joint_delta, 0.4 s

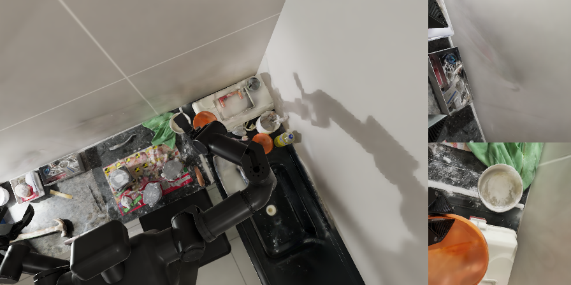R joints 36 -103 -15 -121 -110 38 -34, 389 -387 210, 36 -10 -93, 23 -96 19, 6. L joints 4 7 48 -130 -31 48 -90, 375 452 292, 77 -27 -58, -34 -94 -1, 103. Camera 134 -370 1490, 13 -5 -99, -39 -92 0

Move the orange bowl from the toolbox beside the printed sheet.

R570436461445464420439494
